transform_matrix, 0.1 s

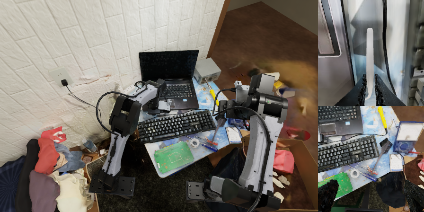R 267 -267 310, 46 3 -89, 2 -100 -3, 94. L 406 64 13, 0 1 -100, -99 -10 0, 15. Camera -103 9 898, 54 3 -84, 6 -100 1
right matrix: 0.888 0.016 0.460 0.267 0.003 -1.000 0.030 -0.267 0.461 -0.026 -0.887 0.310; gripper: 0.094
left matrix: 0.105 -0.994 0.000 0.406 -0.994 -0.105 0.009 0.064 -0.009 -0.001 -1.000 0.013; gripper: 0.015

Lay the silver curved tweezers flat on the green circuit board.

right matrix: 0.887 0.016 0.461 0.267 0.003 -1.000 0.030 -0.267 0.461 -0.026 -0.887 0.310
left matrix: 0.098 -0.995 -0.008 0.404 -0.995 -0.098 0.014 0.063 -0.014 0.007 -1.000 0.013; gripper: 0.010
